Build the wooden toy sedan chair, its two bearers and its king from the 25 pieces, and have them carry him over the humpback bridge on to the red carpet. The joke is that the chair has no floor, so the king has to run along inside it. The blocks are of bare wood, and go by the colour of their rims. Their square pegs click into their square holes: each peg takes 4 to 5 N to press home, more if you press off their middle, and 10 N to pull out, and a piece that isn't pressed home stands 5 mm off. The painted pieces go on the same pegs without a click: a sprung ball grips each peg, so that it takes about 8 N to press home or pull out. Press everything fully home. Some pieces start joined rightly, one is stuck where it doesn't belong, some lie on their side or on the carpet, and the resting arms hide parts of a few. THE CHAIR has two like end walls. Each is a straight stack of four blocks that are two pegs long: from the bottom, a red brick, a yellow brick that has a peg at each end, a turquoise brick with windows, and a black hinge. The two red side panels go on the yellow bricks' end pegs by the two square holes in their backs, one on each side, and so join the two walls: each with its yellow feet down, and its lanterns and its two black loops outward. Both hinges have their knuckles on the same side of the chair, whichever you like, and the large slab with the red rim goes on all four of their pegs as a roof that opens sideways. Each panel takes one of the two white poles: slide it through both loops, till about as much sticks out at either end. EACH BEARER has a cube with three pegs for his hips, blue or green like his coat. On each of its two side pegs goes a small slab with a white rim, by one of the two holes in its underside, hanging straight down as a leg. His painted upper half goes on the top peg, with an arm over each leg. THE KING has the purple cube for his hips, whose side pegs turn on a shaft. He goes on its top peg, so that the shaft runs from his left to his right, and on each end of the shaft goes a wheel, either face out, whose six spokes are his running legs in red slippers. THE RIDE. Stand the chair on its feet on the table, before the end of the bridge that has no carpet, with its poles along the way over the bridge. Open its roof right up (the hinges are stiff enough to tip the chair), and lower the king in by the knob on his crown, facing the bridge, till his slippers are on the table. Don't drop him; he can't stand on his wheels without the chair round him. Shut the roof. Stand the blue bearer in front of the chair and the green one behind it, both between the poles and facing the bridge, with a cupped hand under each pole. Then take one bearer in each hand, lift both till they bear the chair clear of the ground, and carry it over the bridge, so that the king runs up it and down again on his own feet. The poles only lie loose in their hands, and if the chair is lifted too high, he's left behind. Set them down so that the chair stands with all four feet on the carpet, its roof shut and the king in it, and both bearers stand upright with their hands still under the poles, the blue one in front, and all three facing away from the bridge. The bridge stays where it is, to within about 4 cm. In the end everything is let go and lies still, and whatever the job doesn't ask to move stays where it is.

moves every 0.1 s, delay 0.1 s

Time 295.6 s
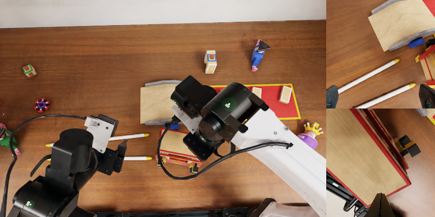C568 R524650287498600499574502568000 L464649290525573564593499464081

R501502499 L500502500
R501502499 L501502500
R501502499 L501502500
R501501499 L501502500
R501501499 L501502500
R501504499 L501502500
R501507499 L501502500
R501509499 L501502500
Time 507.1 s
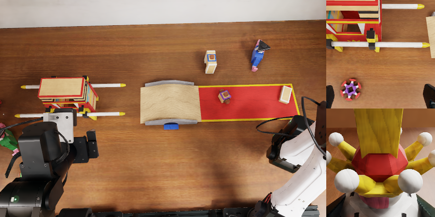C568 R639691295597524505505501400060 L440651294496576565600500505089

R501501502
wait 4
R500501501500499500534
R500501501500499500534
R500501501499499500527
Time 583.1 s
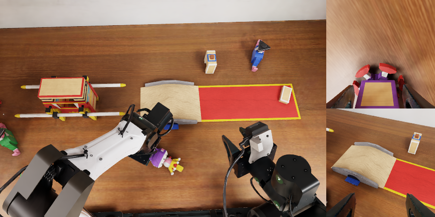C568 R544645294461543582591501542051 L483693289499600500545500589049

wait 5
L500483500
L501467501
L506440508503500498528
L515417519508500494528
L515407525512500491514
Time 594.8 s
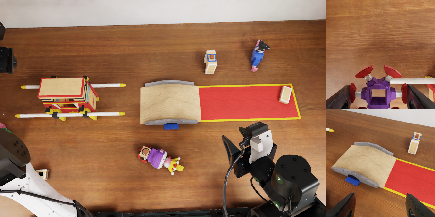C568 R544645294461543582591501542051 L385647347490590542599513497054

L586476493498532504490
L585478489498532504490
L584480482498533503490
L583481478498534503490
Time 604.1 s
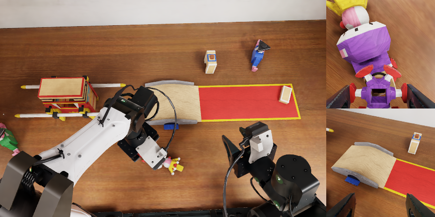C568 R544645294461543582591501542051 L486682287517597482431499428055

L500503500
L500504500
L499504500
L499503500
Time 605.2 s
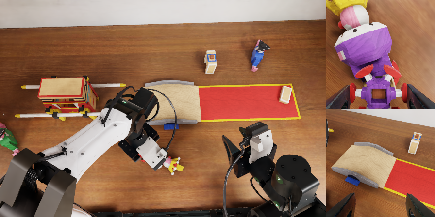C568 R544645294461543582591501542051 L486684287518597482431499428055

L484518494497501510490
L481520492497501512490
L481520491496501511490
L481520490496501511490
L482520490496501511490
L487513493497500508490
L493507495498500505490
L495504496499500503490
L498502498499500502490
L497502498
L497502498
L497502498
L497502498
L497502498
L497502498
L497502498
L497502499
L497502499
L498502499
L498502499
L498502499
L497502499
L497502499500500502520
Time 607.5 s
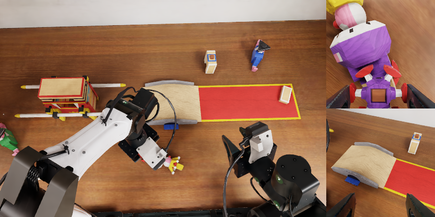C568 R544645294461543582591501542051 L486685288517597482431499428055

L497502499500500502520
L498502499500500502517
hold
L502497501
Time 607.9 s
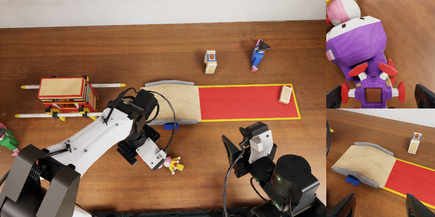C568 R544645294461543582591501542051 L485686287514597482431496428073

L502497501
L502497501
L502497501
L503497500
L503497500
L502497500
L502497501
L502497500
L503497500
L503497500
L503497501
L502497501
L502497501
L503497501
R500500500500500500531 L499484505502495499500
R500500500500500500531 L494472509503489499500
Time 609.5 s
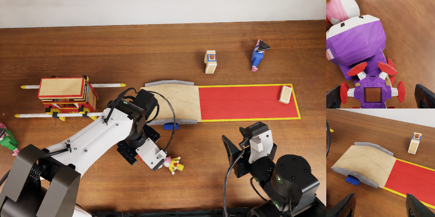C568 R544645294461543582591501542058 L484686287514597481431496428073

R500500500500500500515 L487462515507476499500
L485454525513466498500
R488504500495494496500 L483453527516459497500
R476508500489488492500 L480458523514455497500
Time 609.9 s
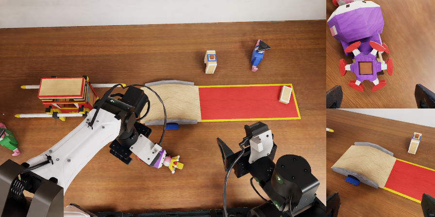C568 R543646294461544581590501543081 L479679289515598488448497414073

R459515499482480486500 L477463518512453496500
R449516498480475482500 L475469513511452495500
R440523494480472480500 L475473509510452494500
R437528490480470479500 L475474509510452493500
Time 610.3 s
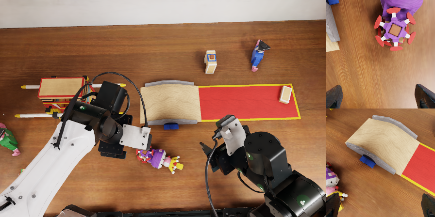C568 R530654293456568559580499560081 L471670294518598507492509401073

R439535484481470479500 L475474508510452491500
R441538482483471480500 L475475508511452490500
R449537481487475484500 L475475506512453489500
R458536481489478486500 L474476504512453488500
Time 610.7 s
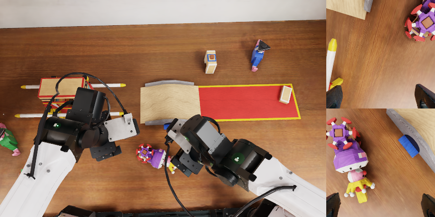C568 R510669288464590526557499582081 L462664296517595525538517409073

R470528485493484491500 L474477503512454486500
R477521490495489495500 L474477502513454485500
R485512496498493498500 L474478501513455484500
R487505500499495501500 L474478500514455483500
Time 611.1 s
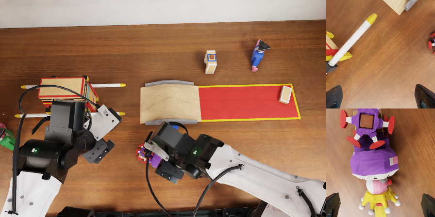C568 R502681283474596512544501590081 L453659296512590543576519438073

R490500501500497502500 L475480499514457483500
R491497501500497502500 L476481498514460483500
R493497500500497502500 L480483498512466484500
R493497500500497502500 L483484498511471486500
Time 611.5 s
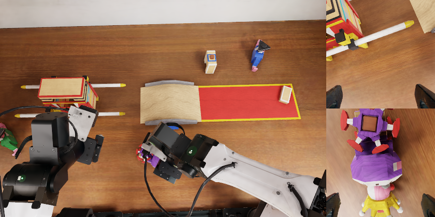C568 R501682283474596511542501591081 L445655295504582557597511476073

R493497500500497502500 L487486499510477489500
R493497500 L489487500509481491500
R493497500 L492489500507487494500
R494497500 L494491501506492496500
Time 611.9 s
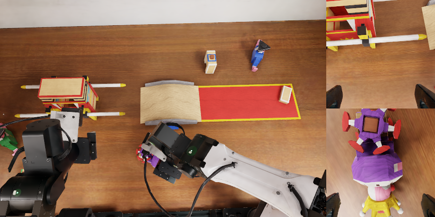C568 R501682283473596511542501591081 L442653293499578562600502498073

R495498500 L496491501505495498500
R498499500 L497491501505497499500
L498491501505498500500
L498491501505498500500
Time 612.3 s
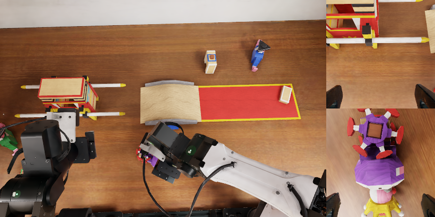C568 R499682283472595511540502592081 L441653293498578562600500503073

L498491501505498500500
L498491502505498500500
L498491502505499500500
L498491502505499500500
L499491501504499500500
L499491501504499500500
L499491501505499500500
L498488502506499500500
L498486502507498500500
L498486503507498500500
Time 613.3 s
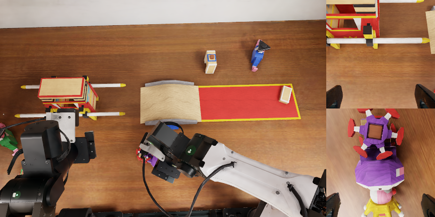C568 R499682283472595511540502592081 L441653293498578563600500503073

L498487502506498500500
L499491501504499500500
L499494501503499500500
L499494501
L499493501
L499493501503499500500
L499493501503499500500
L499493501503499500500
L499492501504499500500
L499492500504500500500
L499492501503499500500
L499493501503499500500
L499492501503499500500
L499492501504500500500
L499492501504500500500
L499492500504499500500
L499492501503499500500
L499493501503499500500
L499493501503500500500
L500492501504500500500
L500492501504500500500
L499492500503499500500
L499493501503499500500
L499492501503499500500
R495509501500497500500 L500492501504500500500
R491517502501495501500 L500492501504500500500
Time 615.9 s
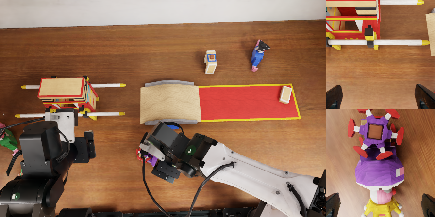C568 R499682283472595511540502592081 L441652294498577564600500504073

R493517501500495500500 L500492500504500500500
R498518497499495499500 L499493501503500500500
R499518496499496499500 L499493501503499500500
R500519496499497499500 L499493501503499500500
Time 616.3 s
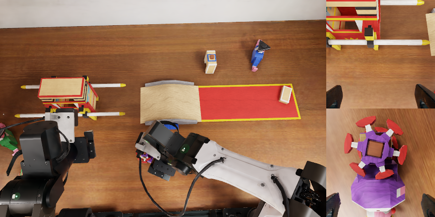C568 R495686285469594511536501593081 L441652294498577564600500504073

R504519494498498497500 L499492501504499500500
R507519493497499497500 L500492501504500500500
R507519492497499497500 L500492501503500500500
R507518492498499497500 L500493501503500500500
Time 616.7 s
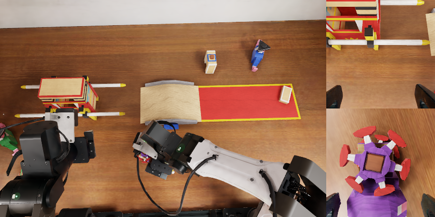C568 R493688286468594511535501594081 L441652294498577564600500504073

R508517492498499497500 L499492501503500500500
R509517492498499496500 L500492501504500500500
R509517493498500496500 L499492501504499500500
R509515493498500497500 L499492500504499500500
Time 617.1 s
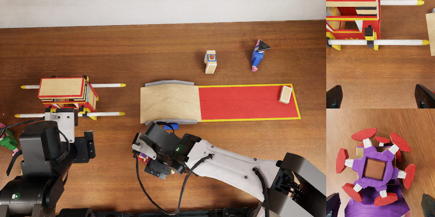C568 R492691286467594511534501594081 L441652294498577564600500504073

R510512493498500497500 L499492501503499500500
R511511492498500497500 L500493501503500500500
R510510492498500497500 L500492501503500500500
R510510492498500496500 L500492501504500500500
R510510493498500497500 L500492501504500500500
R510510493498500497500 L499492500504500500500
R510510493498500497500 L499492501503499500500
R510509493498500497500 L499493501503499500500
R510510493498500497500 L499493501503499500500
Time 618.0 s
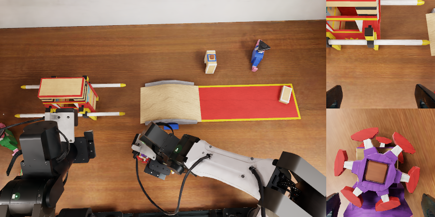C568 R492692286468594511534501594081 L440652294498577564600500504073

R508508494498500497500 L500492501504500500500
R507507495498500497500 L500492501504500500500
R507506495 L500492501503500500500
R507506496 L500493501503500500500
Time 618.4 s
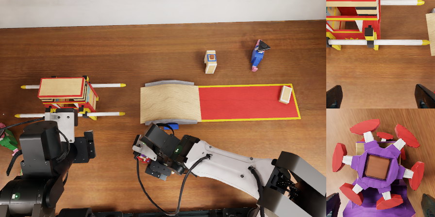C568 R492693286468594510534501594081 L440652294498577564600500504073

R507505496 L500492501504500500500
R507505496 L500491500504500500500
R507505496 L499492501503499500500
R507505496 L499493501503499500500
R507505496 L499492501503500500500
R506505496 L500492501504500500500
R505504497 L500491501504500500500
R504503498 L499492500504499500500
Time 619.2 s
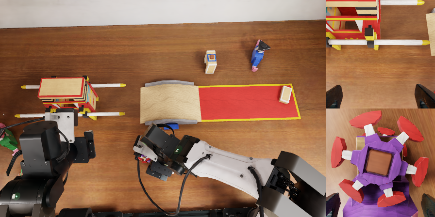C568 R493693285469595510534501594081 L440652294498577564600500504073

R503502498 L499492501503499500500
R503502498 L499493501503499500500
R503502498 L500492501503500500500
R503502499 L500492501504500500500
R503502499 L500492501504500500500
R501502499 L500492500504500500500
R501501499 L500492501503500500500
R501501499 L499493501503500500500
L499493501503499500500
R501501499 L499492501504499500500
R501501499 L499492501504499500500
L500492500503500500500
L500493501503500500500
L500492501503500500500
R501501500500500500460 L500492501504500500500
R501501500500500500460 L500491501504500500500
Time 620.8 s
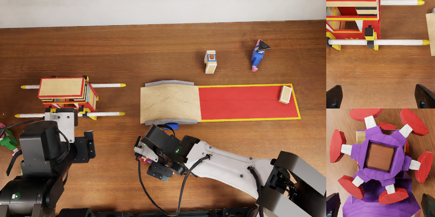C568 R494694285470595509534502594071 L440652294498577564600500504073

R500500500500500501460 L499492500504500500500
R500500500500500501460 L499492501503499500500
R500500500500500500460 L499493501503499500500
R500500500500500500460 L499493501503499500500
